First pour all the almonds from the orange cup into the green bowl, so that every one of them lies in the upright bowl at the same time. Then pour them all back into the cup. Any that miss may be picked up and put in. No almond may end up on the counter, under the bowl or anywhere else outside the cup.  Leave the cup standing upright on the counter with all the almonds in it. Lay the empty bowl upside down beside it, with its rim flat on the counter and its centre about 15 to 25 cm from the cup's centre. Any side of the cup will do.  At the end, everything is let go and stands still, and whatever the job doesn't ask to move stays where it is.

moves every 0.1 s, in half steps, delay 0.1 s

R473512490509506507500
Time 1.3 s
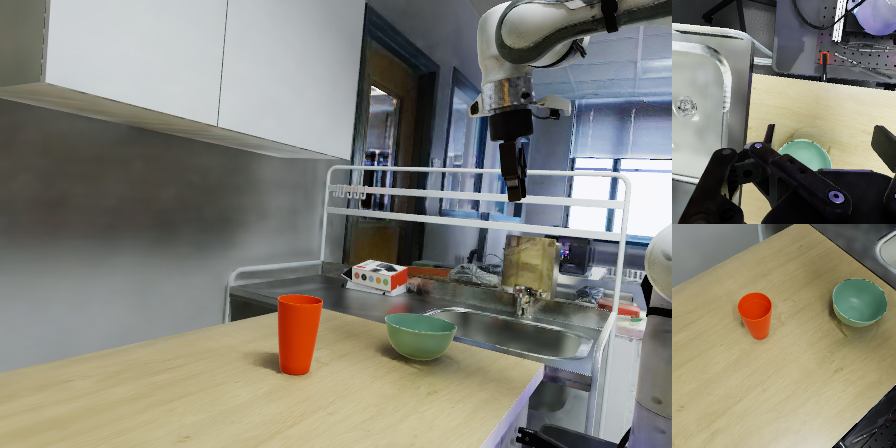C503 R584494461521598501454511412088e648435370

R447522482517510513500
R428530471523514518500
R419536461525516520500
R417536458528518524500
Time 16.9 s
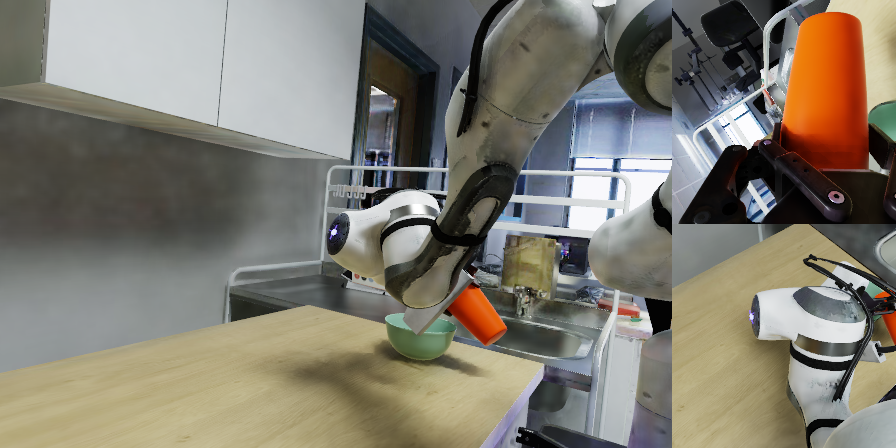C503 R568542474575536555445580522077e573451355

R502502504491494489490
R503502508478490477490
R501502514470484468490
R497502518465482462490
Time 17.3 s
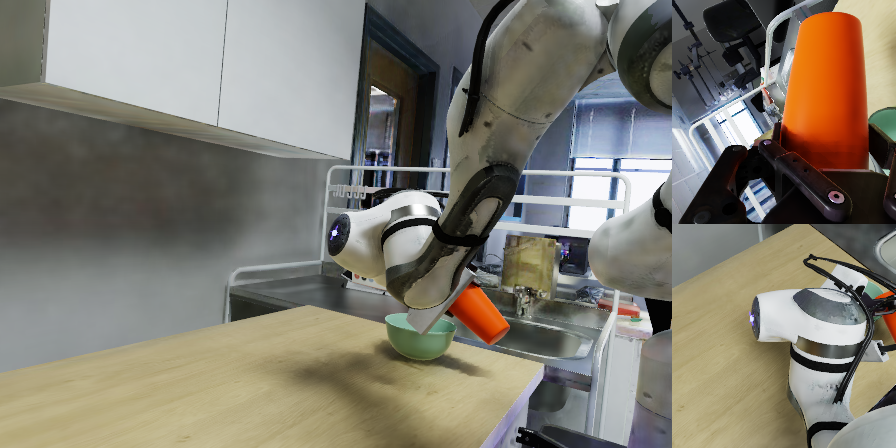C503 R568542474576536555449584516077e573451355

R494502524463482460490
R490500527463482460490
R486498529461482461490
R482494529461482461490
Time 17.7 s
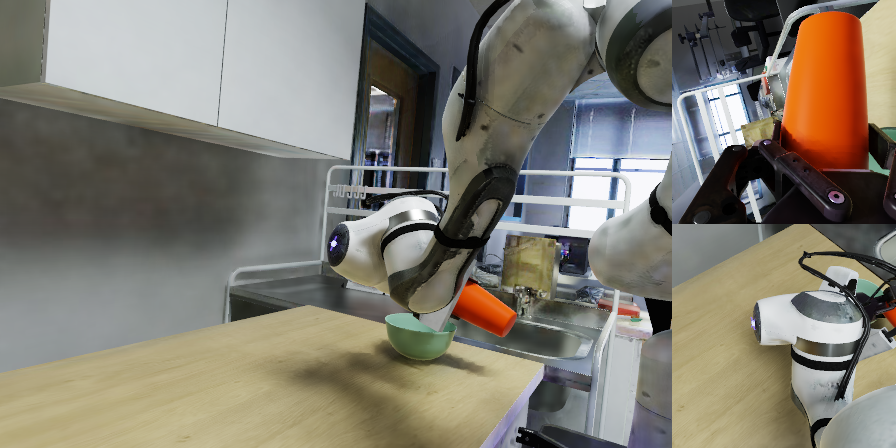C503 R569542475577531556466594495077e572450358

R478494530461484461490
R476494530463484460490e475498542
R474494530463484460490e473504538
R472494532463484458490
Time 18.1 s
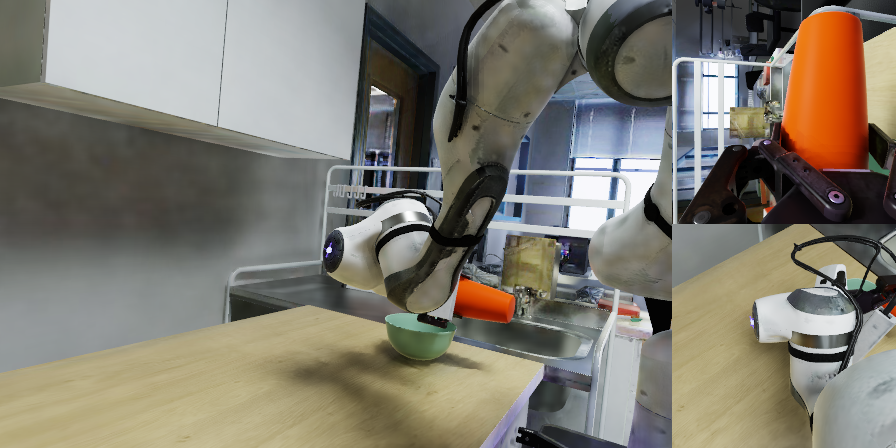C503 R568541478578527556486595474077e569449363

R470494532465486458490
R468494532465486458490
R466496534465486458490
R464496534465488456490
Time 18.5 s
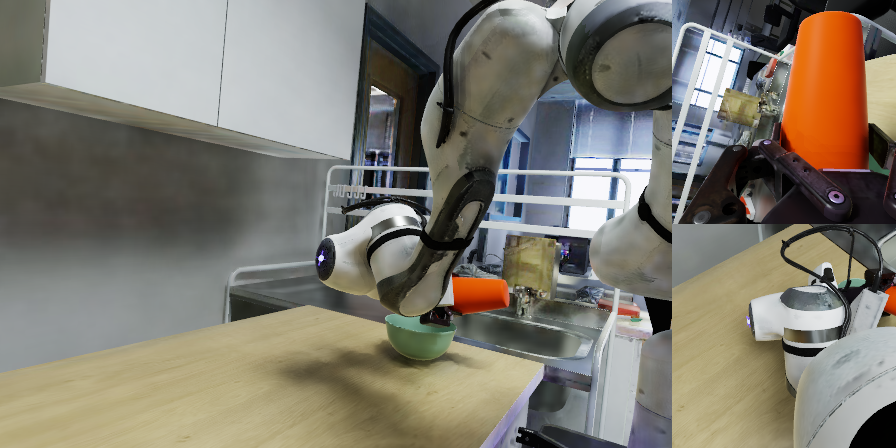C503 R566541480580522556507589455077e566450366

R464500534467488456490
R462502535467488456490
R462502537469488456490
R462502535471490456490e449546517
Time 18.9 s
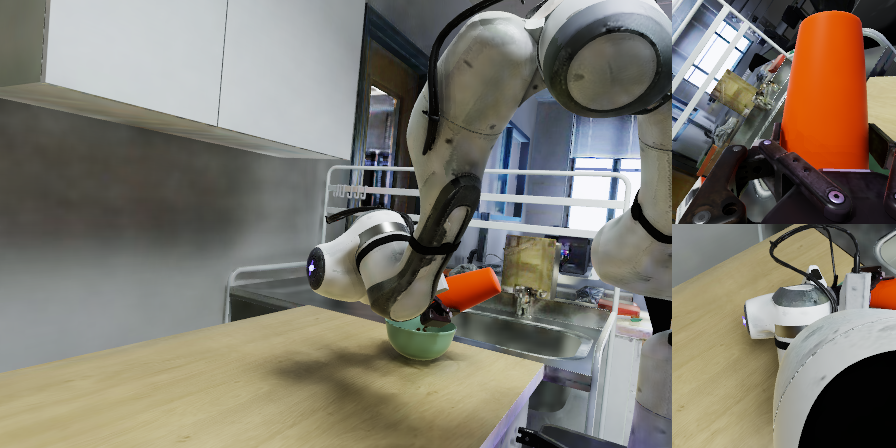C503 R563542482581517557527575439077e563452370

R462502535473490458490e449550513
R460502533475492458490
R462502531477492459490
R464502531479494461490
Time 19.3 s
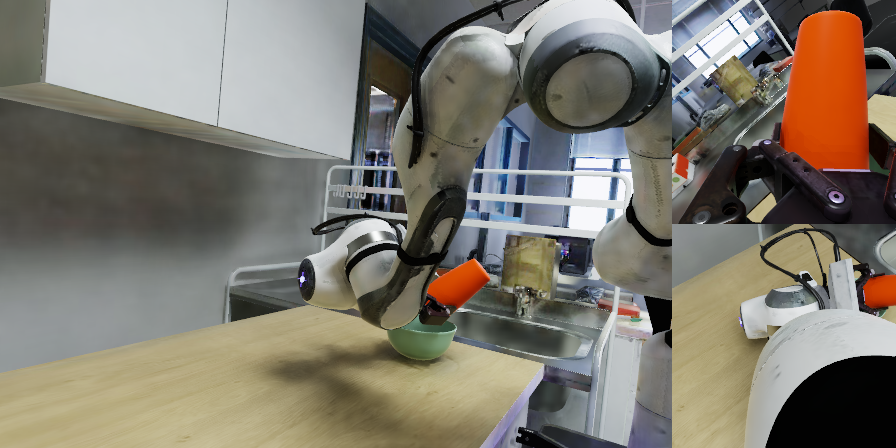C503 R560542484581512557542556429077e559455372

R466502530482494465490
R468502528482494467490
R470502526484494471490
R472502524484496473490
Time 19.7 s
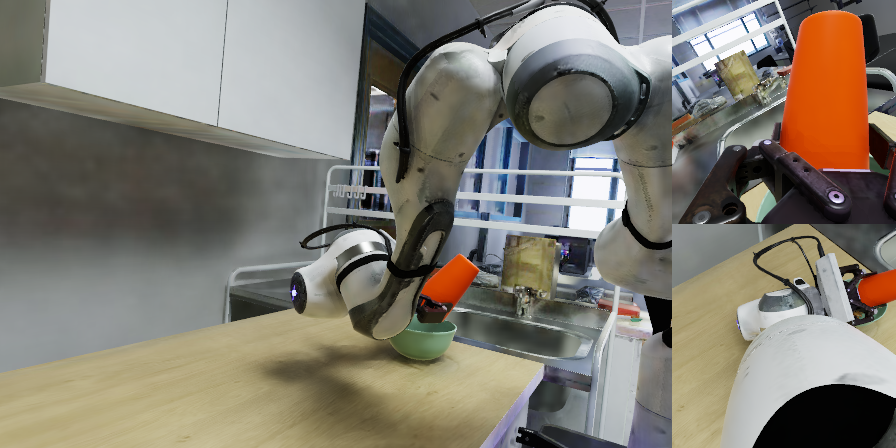C503 R558543486582506557551539423077e555459373

R472502524486496475490
R472502524486496475490
R472502524486496475490
R472502524486496475490
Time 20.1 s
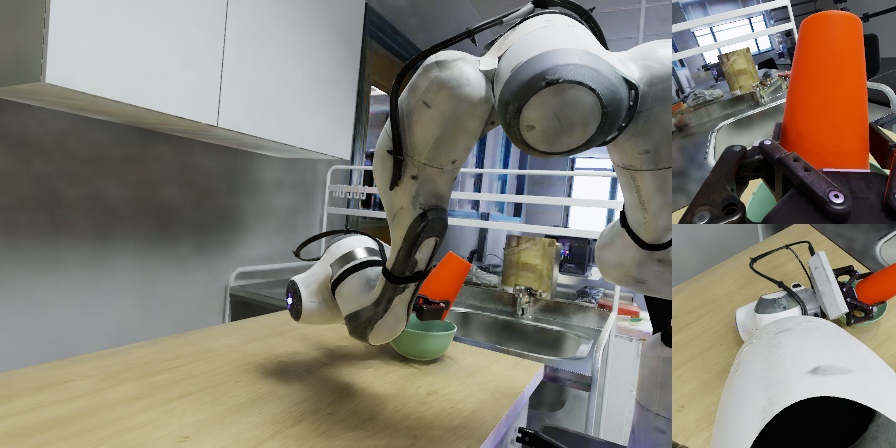C503 R557543486582502558556524420077e553461374

R476502524491496481490
R477502522497496488490
R479500521502496494490e482522507
R481500519504498496490e484520507
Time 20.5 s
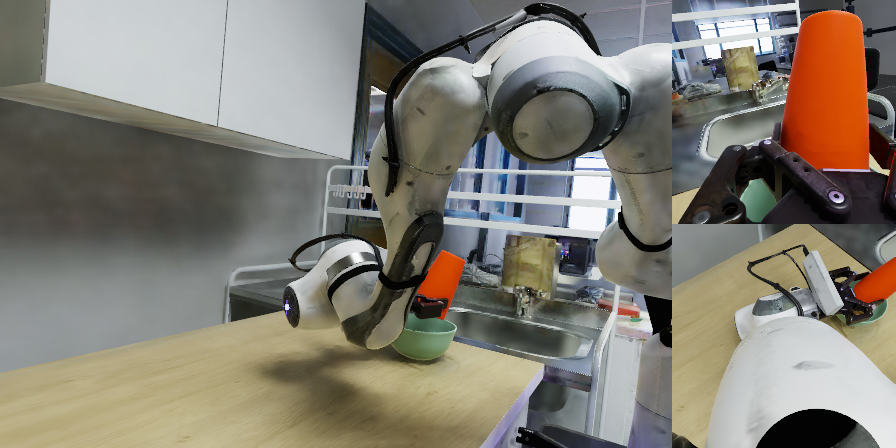C503 R556543487582499558557514419077e552462375

R481500519504498498490
R481500517506498498490
R485500515
R491502511
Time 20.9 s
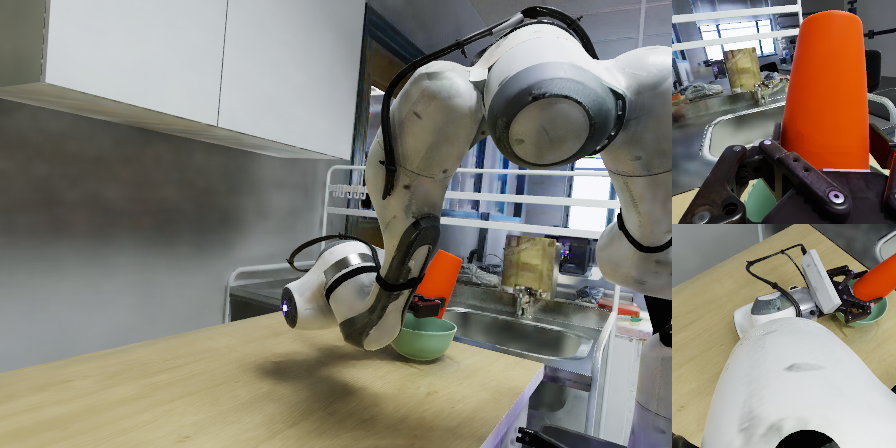C503 R554543488581498558558514420077e551464375

R494502506
hold
hold
hold
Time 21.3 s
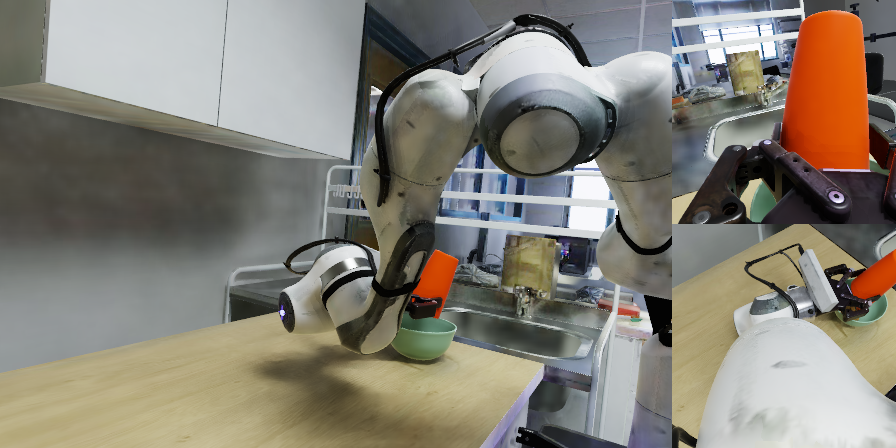C503 R553543490581496559558515420077e550466375

hold
hold
hold
hold
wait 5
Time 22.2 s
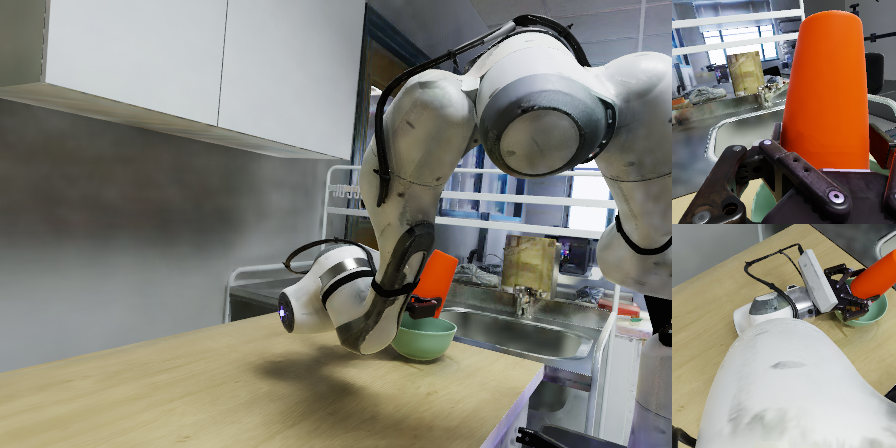C503 R553543490581496559558515420077e550466375

hold
hold
hold
hold
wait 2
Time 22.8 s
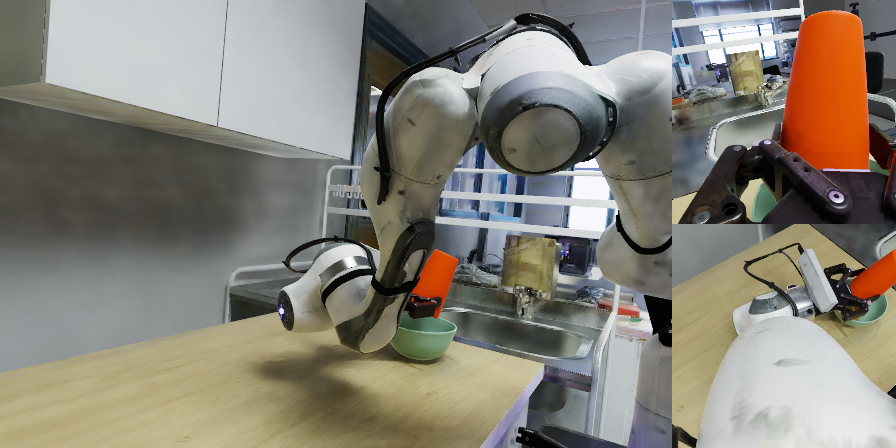C503 R553543489581497559558515420077e550465375

hold
hold
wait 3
R504494498509498513490
R510486495520498525490
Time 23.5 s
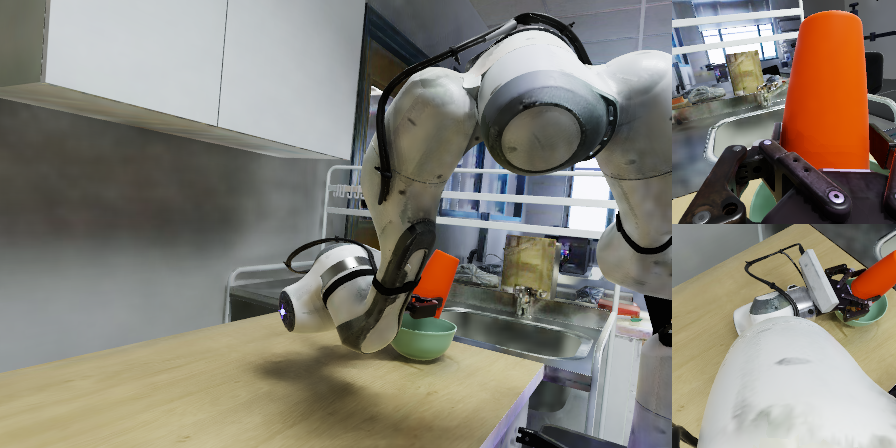C503 R554543489581497558558516420077e550465375

R516480495528500534490
R518476495531500540490
R520478495531500544490
R522480495531500546490
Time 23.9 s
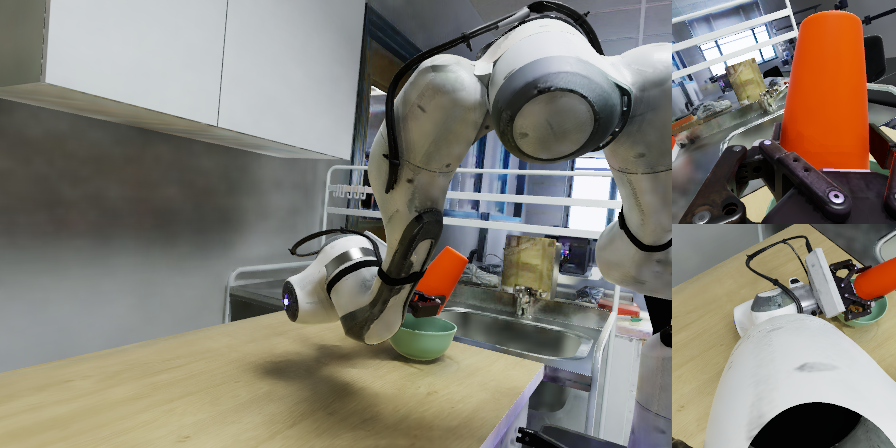C503 R555539488581499558554536424077e553461374

R523482490531500548490e540466465
R525482488531502548490e541468461
R525482486531504548490
R523482484531504548490
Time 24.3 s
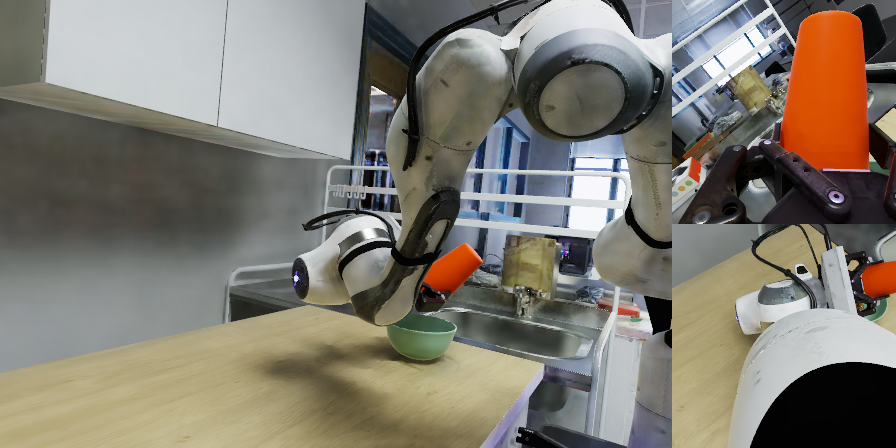C503 R558535487581506559544560433077e558456370

R513480483531502548490
R505476482531500548490
R489476479531498546490
R474476478533496546490
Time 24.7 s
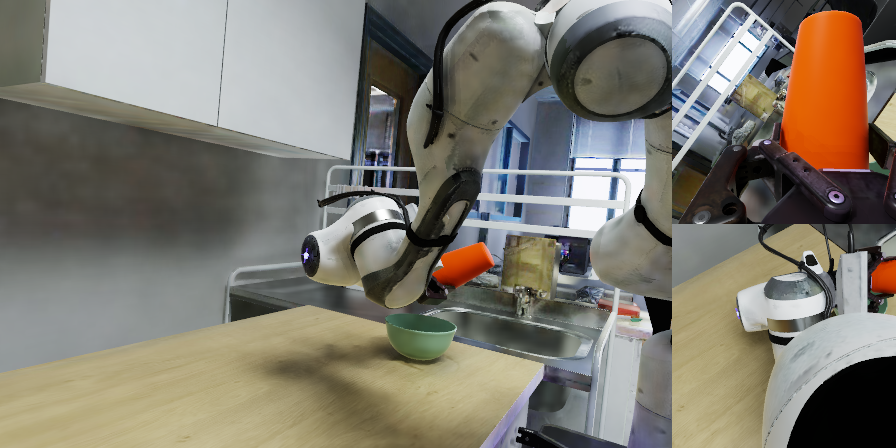C503 R560530485579512560529579446077e565451366

R460482475533494546490
R450486475535492546490
R444492474535492546490e518526435
R440494474535492546490e511536431
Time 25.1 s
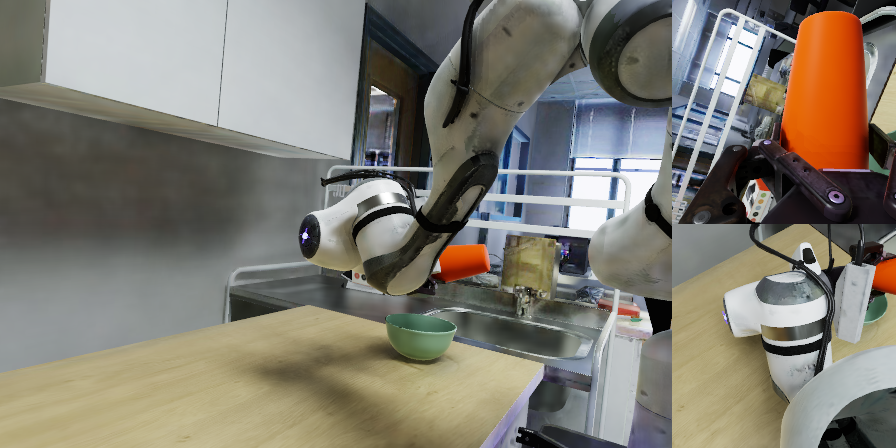C503 R555526481574517565513592462077e571449361

R438494474535494544490
R434492476537494544490
R430492477537494544490
R426492479539494545490
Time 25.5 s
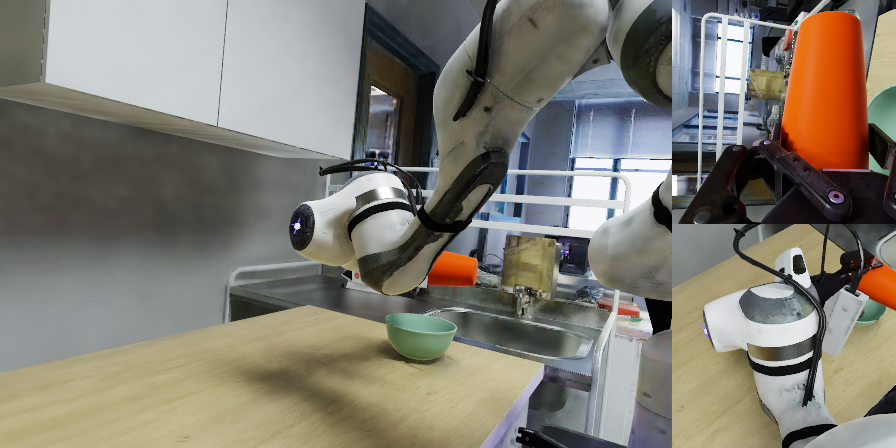C503 R547527475568522570492597477077e573450355

R424490479537494546490
R422492479537494546490
R422492479535494548490
R420494479535494548490
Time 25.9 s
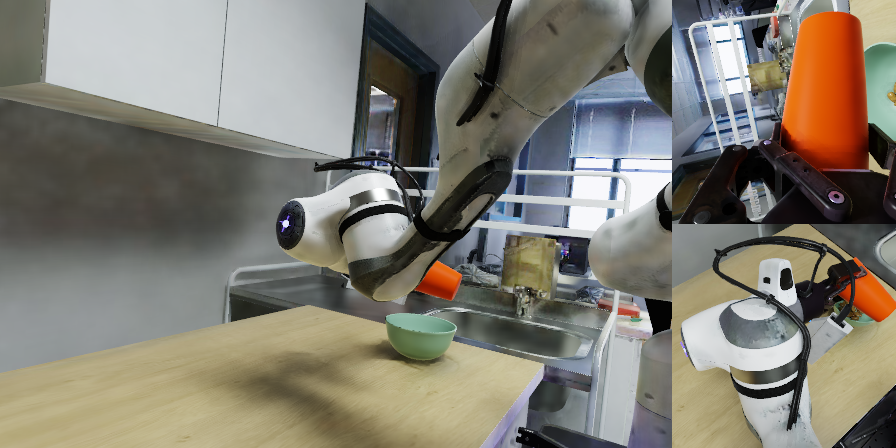C503 R538528471562524575471595493077e574454349

R420496477533494548490
R420496477533494548490
R420498477531494550490
R418500477531494550490
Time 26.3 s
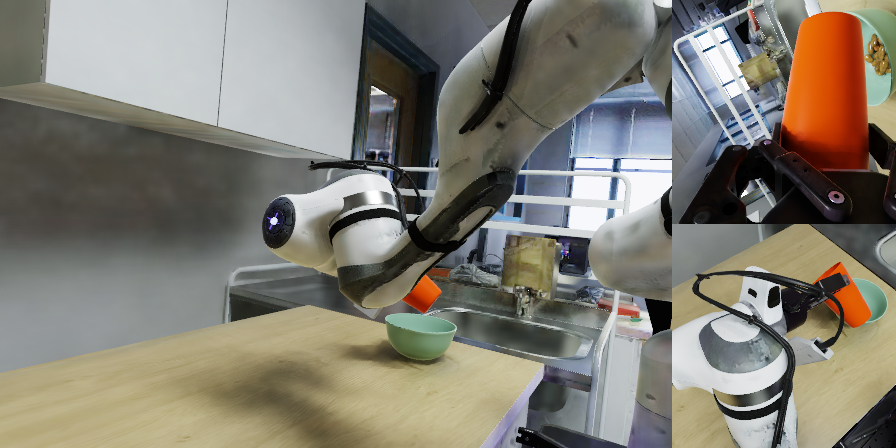C503 R529530466554527579449586506077e575459344

R418504477529494550490e496580440
R418506475529494550490e494584442
R418506475527494550490
R416508476527494550490
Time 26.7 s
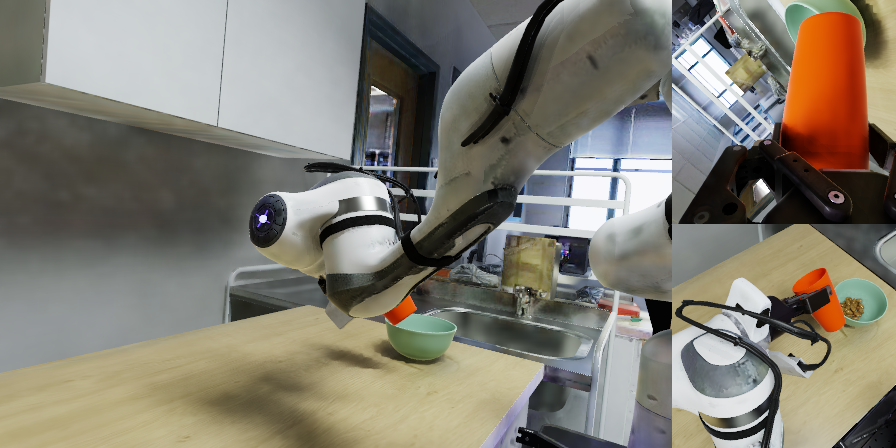C503 R520532462546530583429569515077e575464339

R416512476528496552490
R416514476526496552490
R416516478524496553490
R416518478524496553490
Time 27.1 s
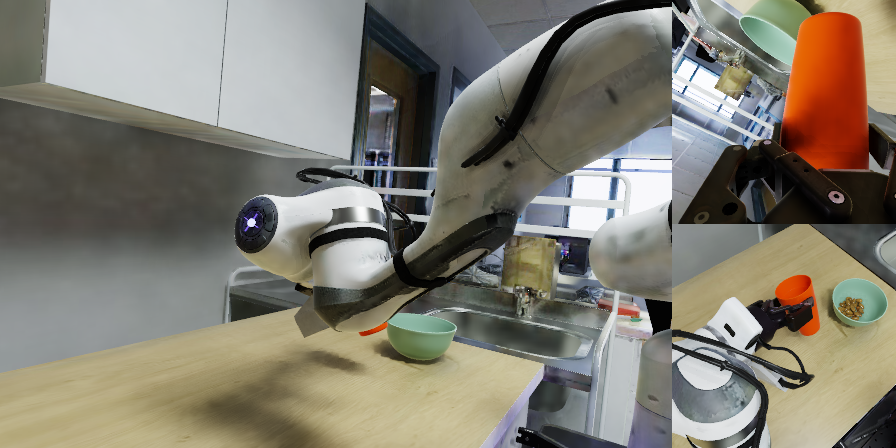C503 R511536457538533586414546521077e575470334

R418528477521496551490
R416534476519496551490
R424542479517494541490
R433542487514494533490e484590473
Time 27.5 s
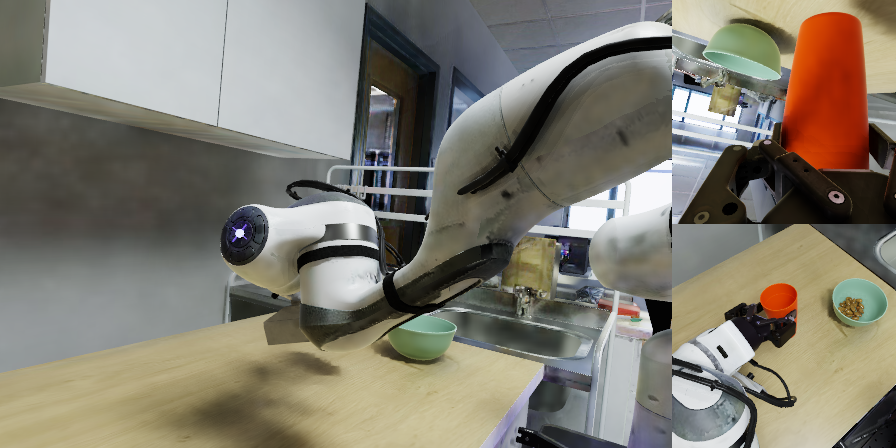C503 R503541453531535589405521524077e575476331

R443538492514494523490e485584479
R452524499511496517490
R456520505509496511490
R460518507507494508490
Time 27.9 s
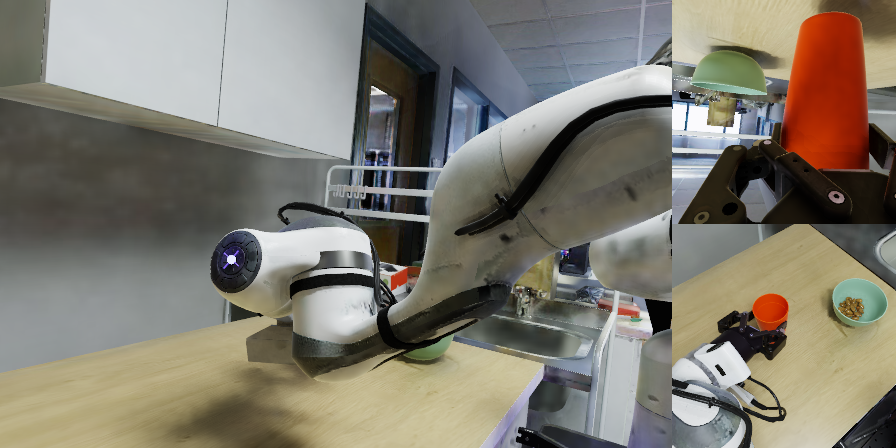C503 R499547450527534590404509525077e574483329

R460518509504494506490
R462520509504494506490
R462520509502496506490
R462520509502496506490
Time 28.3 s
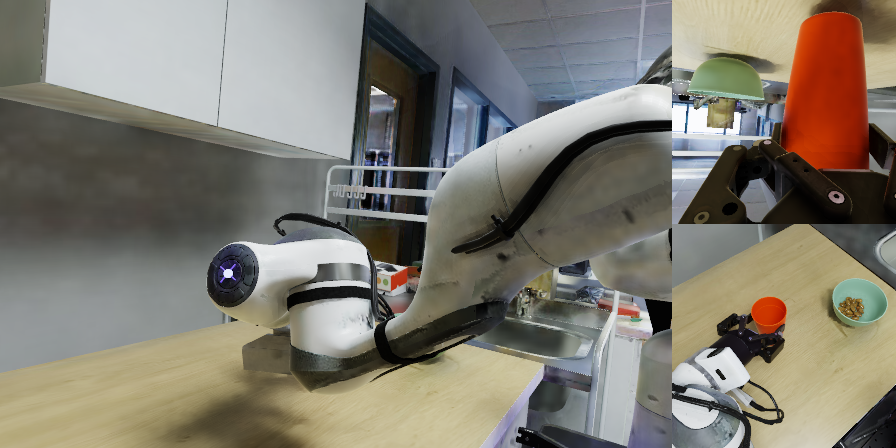C503 R498550450526534591403507525077e573485328

R462520509502496504490
R464514508504494504490
R466510508504494504490
R468504508502494504490
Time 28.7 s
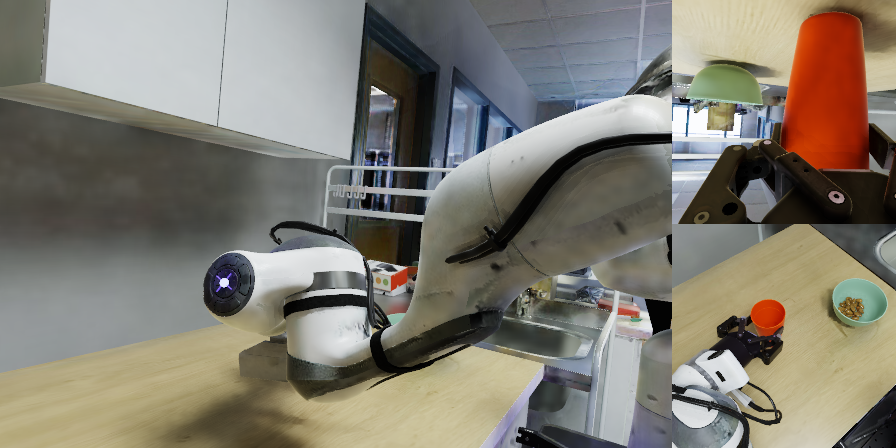C503 R497553450526534590404507525077e572486329

R468502508502494504490
R468502508502494504490
R468502508502494504490
R470502508
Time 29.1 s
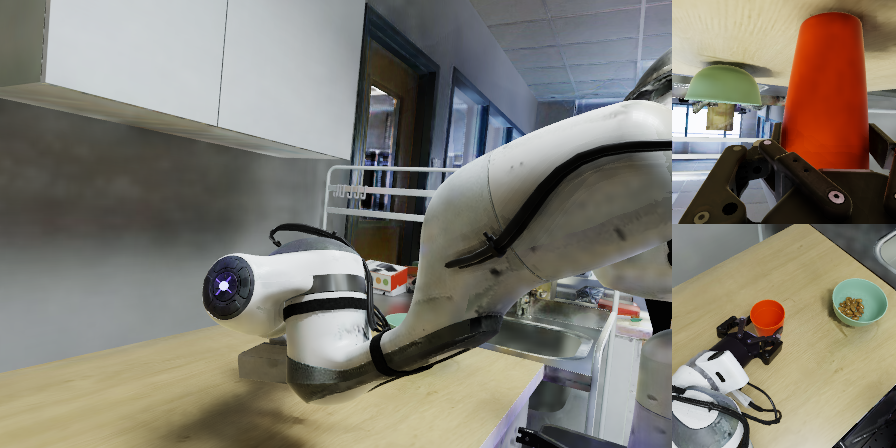C503 R496553450526533591403506525077e572487328

R474502508
R480500507
R486500507
R492500505
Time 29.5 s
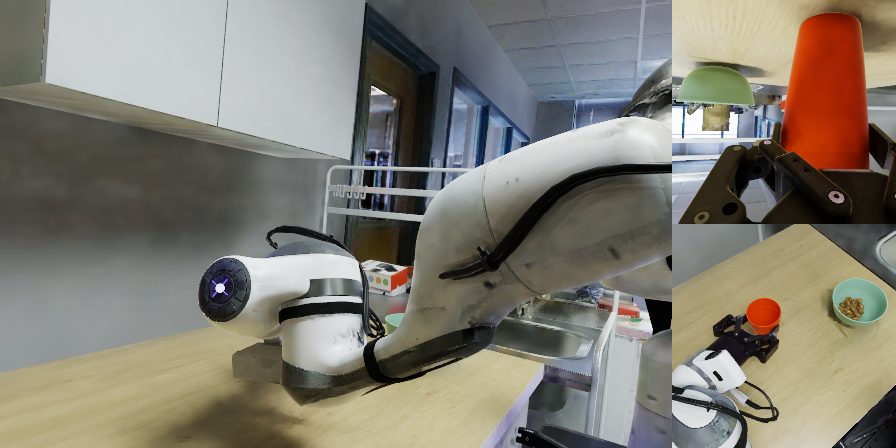C503 R494553450524533592403504524077e571490328

R496500500
hold
hold
hold
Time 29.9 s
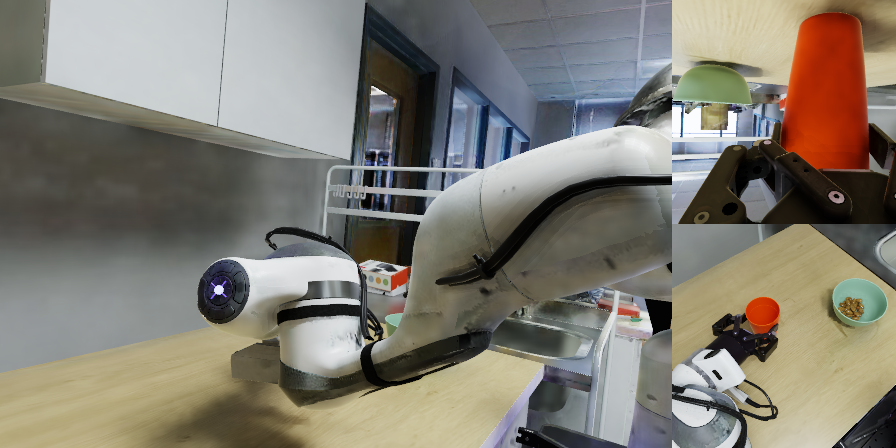C503 R493553451523532592403504523077e571491328

hold
hold
hold
R502500498498500498514
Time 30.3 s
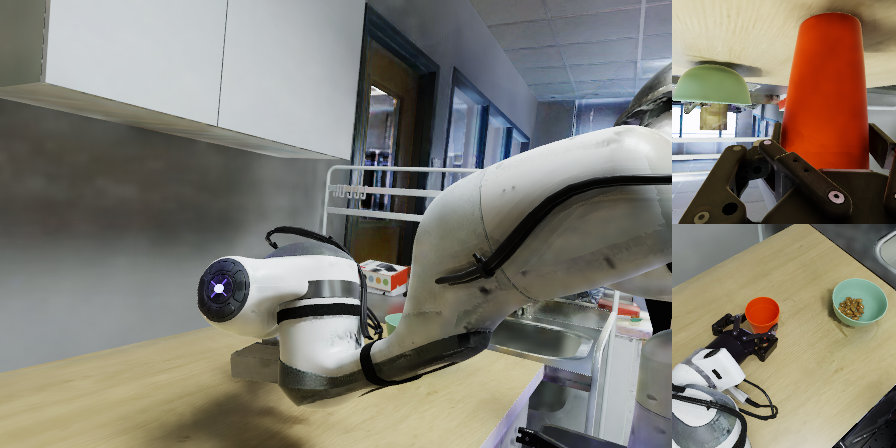C503 R493553451523532592403505523077e571491328

R502500498498500500510
R502500498500502500510
R502500500500502500505
R504498500
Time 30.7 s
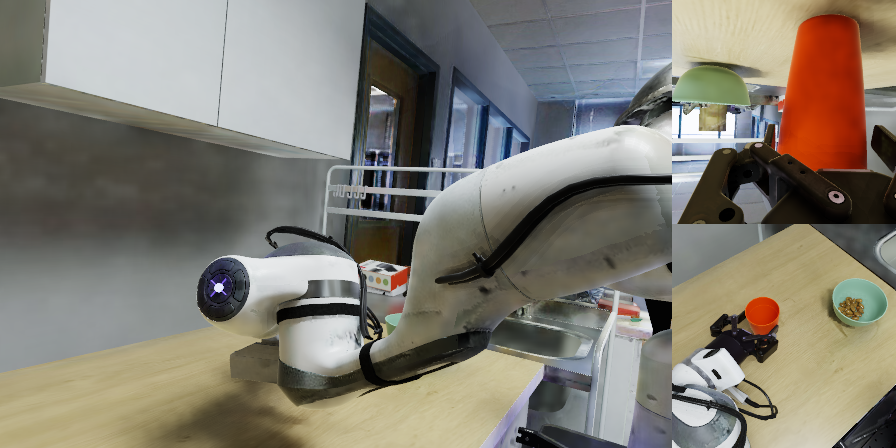C503 R492553451523533592403505522087e571491328

R506498502
R506498502
R506498502
R504498500
R504498500
R504498498
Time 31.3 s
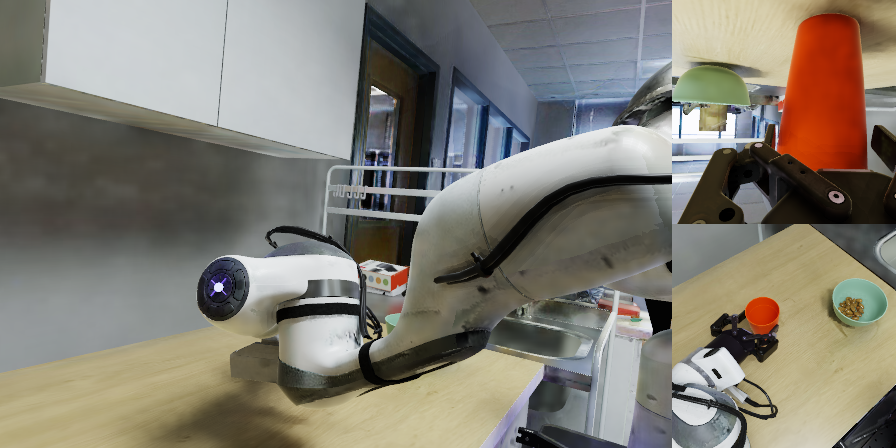C503 R493553451523533592403505523087e571491328

R498490476
R491482455
R490462439
R491444430
R510420441
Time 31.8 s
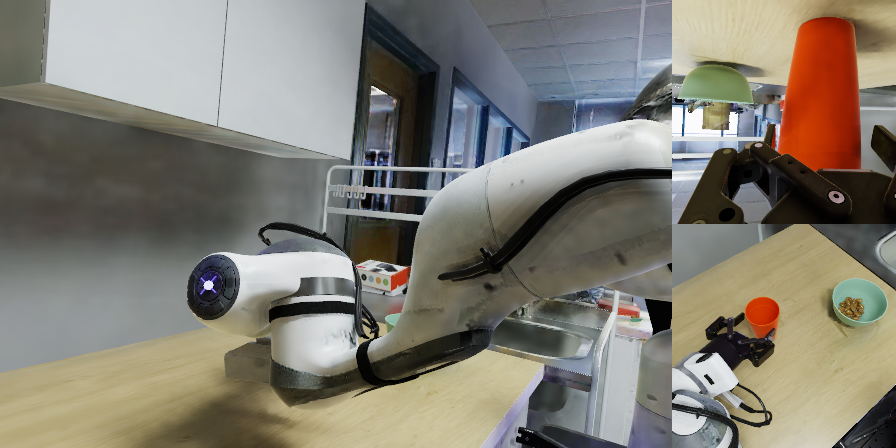C503 R491551446524533591403505524087e572490328

R527404454498502502500
R557396480496504504500
R582394500492508507500
R599416517493510509500
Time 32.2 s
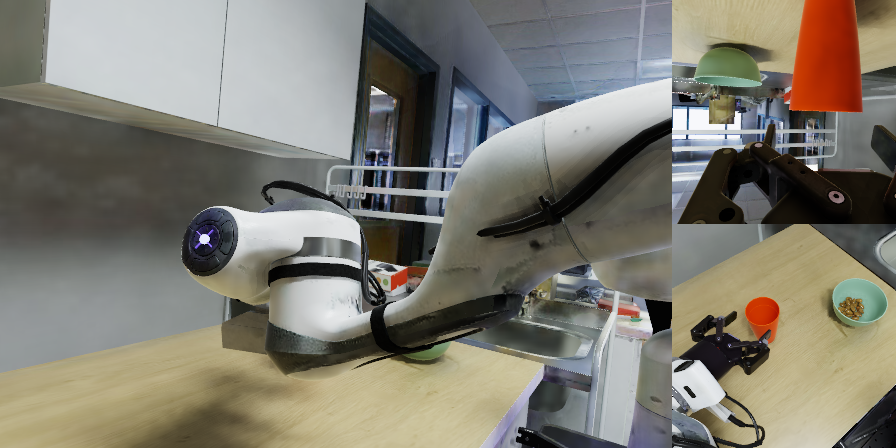C503 R494537440525533591403502526087e579485325

R606440525491512509500e567448487
R604460527491512509500e561458490
R602474531493512509500
R600484531493512511500
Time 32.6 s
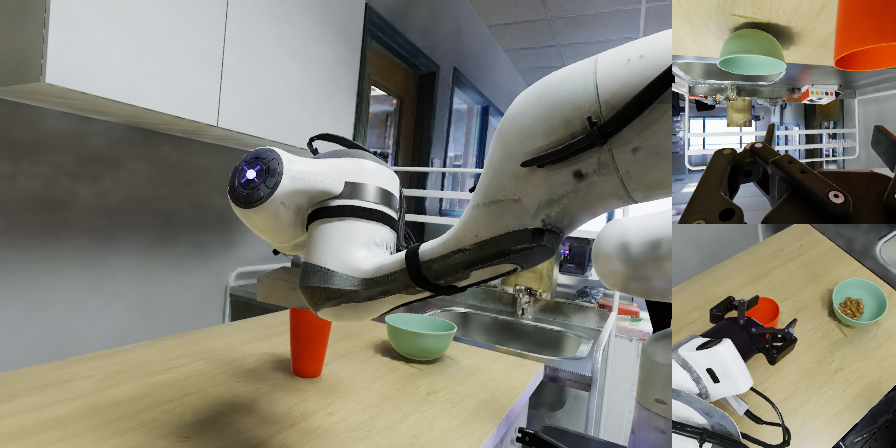C503 R507526444530538588406498533087e587478324

R600490533491510513500
R599500535491510515494
R597508540491510517494
R595514542491510517500
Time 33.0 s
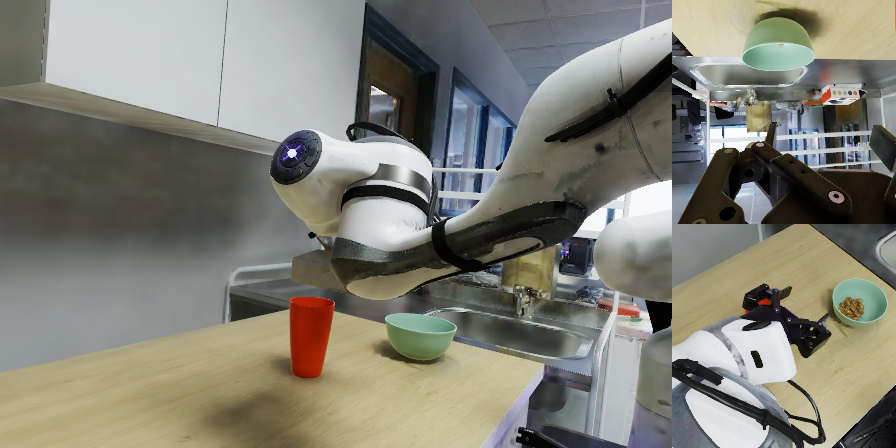C503 R521523449535542584409494541083e591475323

R593522544493510517490
R591528544493510519490
R589532544493510519492
R585542544495510520490
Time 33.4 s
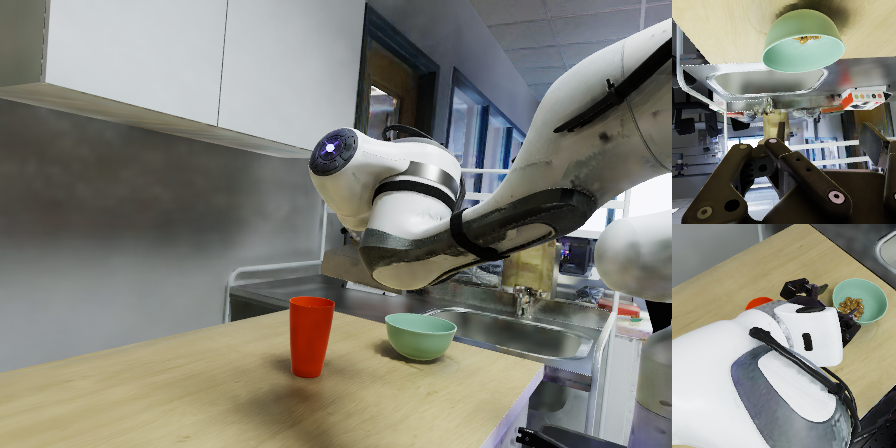C503 R534525456539547579413490549071e594473323

R583550542495510520489
R579554541497512520492
R573562541497512520489
R567568542497514520489
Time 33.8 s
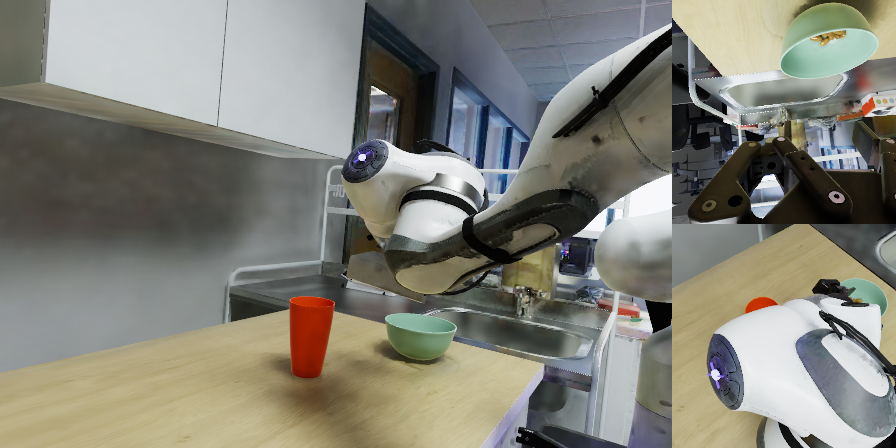C503 R546531462541552575418486555059e594471324

R559572540497514520492
R542560531499510516500
R532556526499508514500
R523552520501508512500
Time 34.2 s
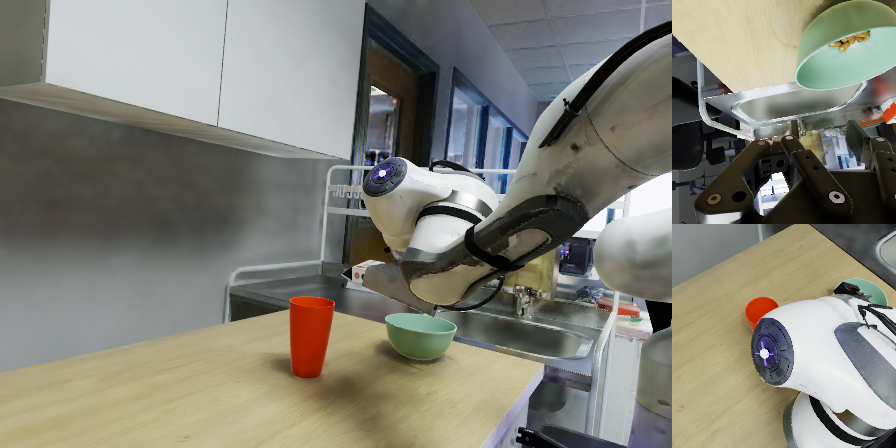C503 R554539467543556571423482561049e591469326

R519552517501506512500e473502510
R517548515503506510500
R515540515503504510500
R515532513503504508500
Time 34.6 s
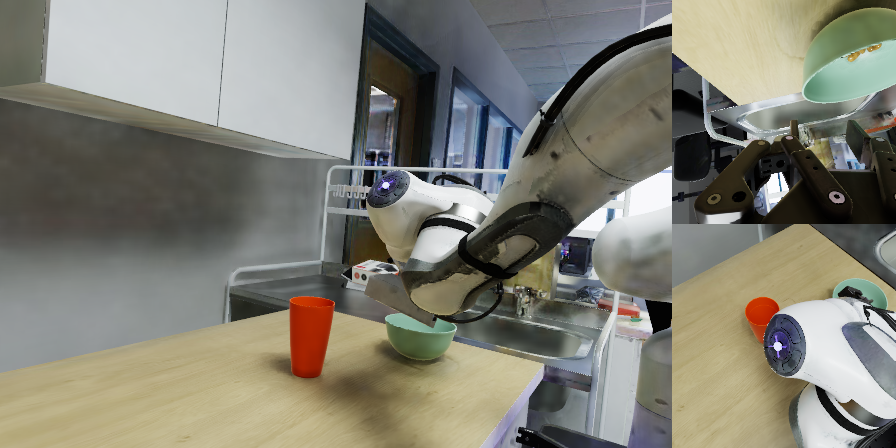C503 R557545469544559568426480564049e587468328

R513530513503504508500
R513528511503504508500
R513530511503502508500
R513528511503502508500
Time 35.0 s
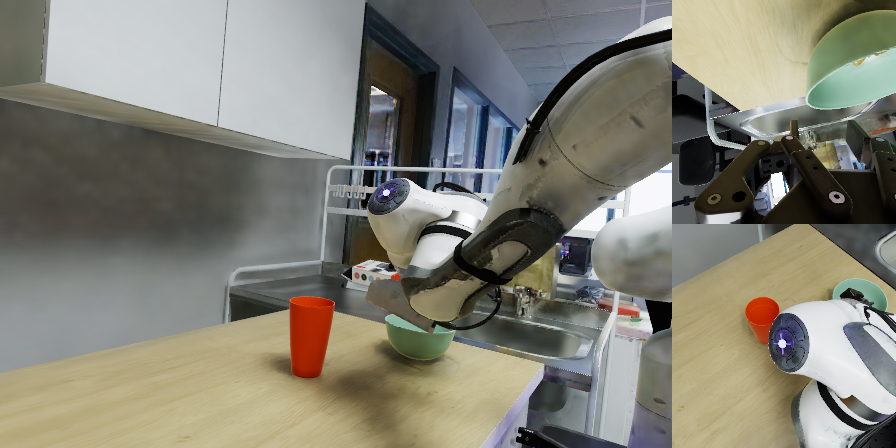C503 R558548470544560567428480566049e585469330

R511522509503502508500
R509518507504502506500
R506514506504500506500
R504512506504500506500
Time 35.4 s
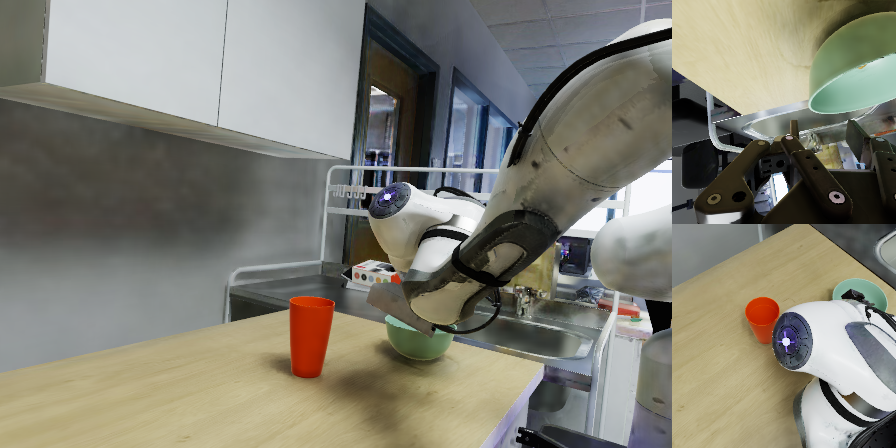C503 R559550471545560566429479567049e583468330

R504510506504498506500
R504510506504498506500
R506508506
R506506504
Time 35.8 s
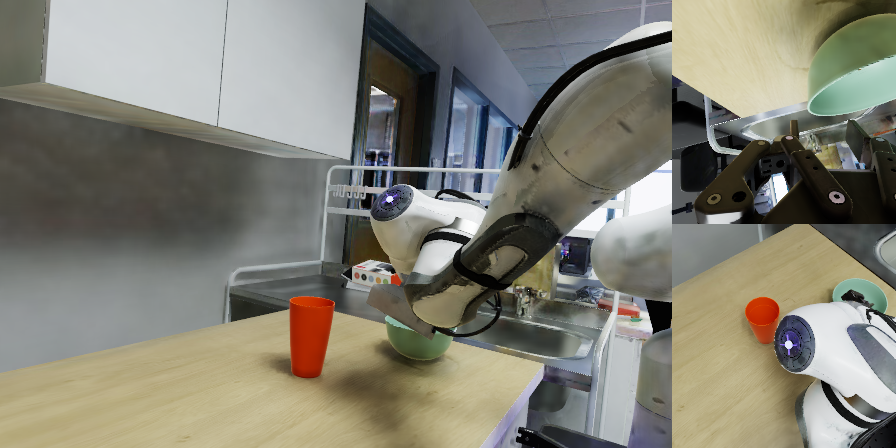C503 R559551471543560567429477566049e583468330

R504502502
hold
hold
hold
